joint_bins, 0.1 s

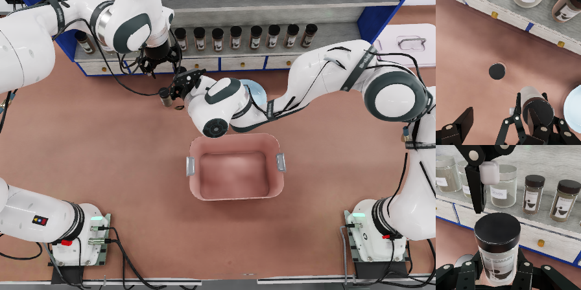R joints 19 54 53 -93 -121 126 107, 491 155 180, 79 36 -50, 42 -91 0, 44. L joints -16 5 -20 -116 4 121 -62, 474 206 260, 3 1 -100, 41 -91 1, 72. Camera -88 27 1045, 35 0 -94, -1 -100 -1

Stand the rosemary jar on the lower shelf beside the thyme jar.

124 122 126 120 129 130 133 11 128 128 128 127 128 129 134 207
